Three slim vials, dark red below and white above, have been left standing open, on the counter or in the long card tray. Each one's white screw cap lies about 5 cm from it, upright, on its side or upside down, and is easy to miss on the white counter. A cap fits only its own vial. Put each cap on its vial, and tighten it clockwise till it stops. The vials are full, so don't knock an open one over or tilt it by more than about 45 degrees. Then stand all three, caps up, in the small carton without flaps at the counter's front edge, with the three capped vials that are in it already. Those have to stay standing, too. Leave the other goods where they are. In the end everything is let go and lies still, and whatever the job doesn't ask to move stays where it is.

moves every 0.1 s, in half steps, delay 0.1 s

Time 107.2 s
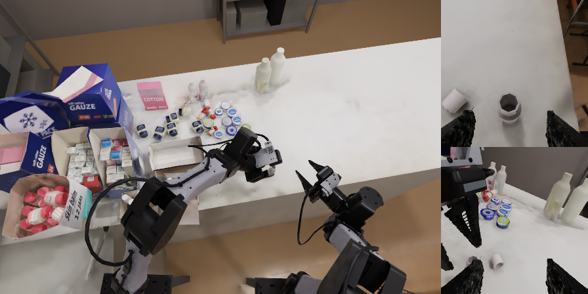C564 R562680323445512583579474556049 L543702330575565511516498401055

L521510511502494500500
L514502512502494500500
L510492514502492500500
L510486516502492500500
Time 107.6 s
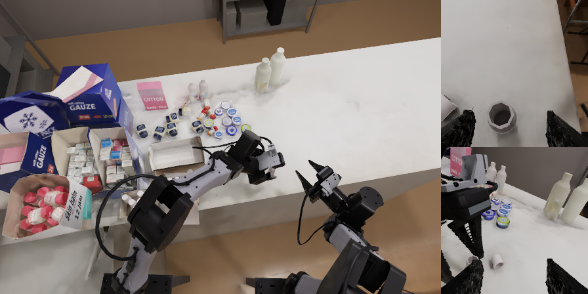C564 R562680323445512583579474556049 L545705329575566509515497401055

L510488514502492500500
L510488514502492500500
L505496509502494502500
L501500506
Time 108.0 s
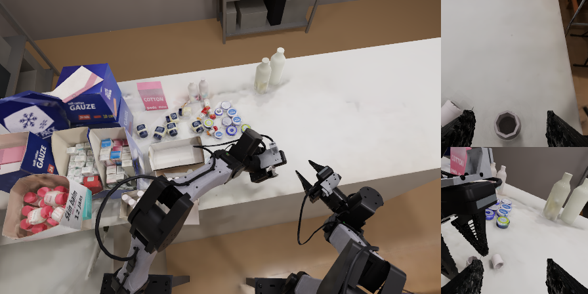C564 R562680323445512583579474556049 L546703331575565511516499401055

L499504504
L498504502
hold
hold
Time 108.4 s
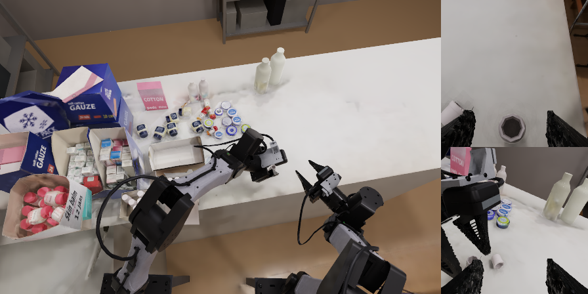C564 R562680323445512583579474556049 L546703332574565513518499402055

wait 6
L498500498498500500495
L500500498500500500495
L500500498500500500491
L500500498500500500491
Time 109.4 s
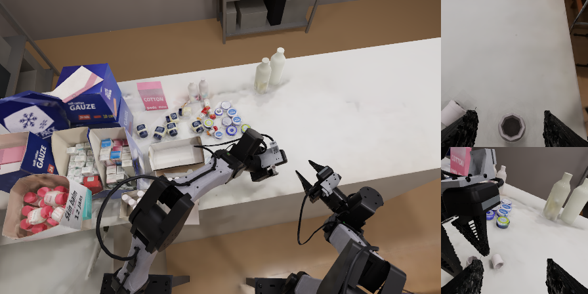C564 R562680323445512583579474556049 L546703332574566513518499402050

L500500498500500500491
L500500498500500500491
L500500498500500500491
L500500498500500500491
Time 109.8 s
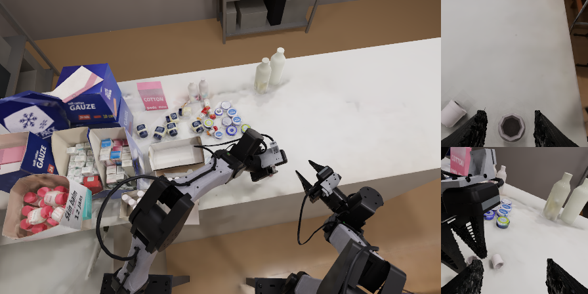C564 R562680323445512583579474556049 L546703331574566513518499402036

L498500500500500500491
L498500500500500500491
L498500500500500500491
L498500500500500500491
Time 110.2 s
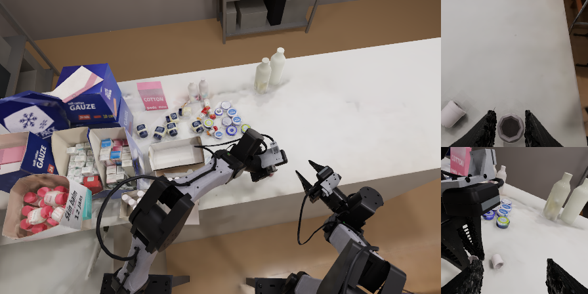C564 R562680323445512583579474556049 L547703331574566513518499402022

L498500500500500500491
L498500500500500500492
L498500500500500500495
L498500500500500500495
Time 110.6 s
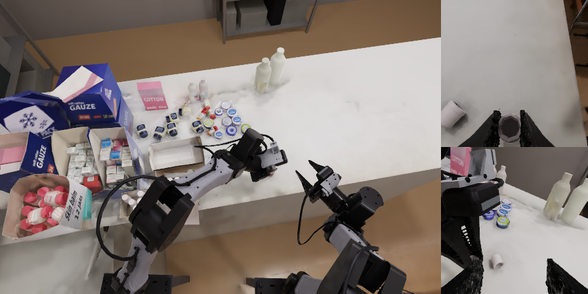C564 R562680323445512583579474556049 L547703331574566513518499402017

L488472498496498501506
L481444495493498505500
L476422500493498503500
L477402505
